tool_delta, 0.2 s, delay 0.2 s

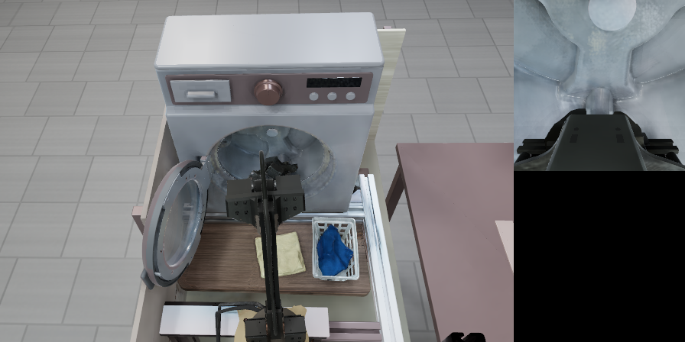R 23 790 594, 22 59 77, 95 -31 -3, 22. Camera 927, -3 80 59, 100 4 0

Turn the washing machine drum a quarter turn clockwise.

R500473499524499527494
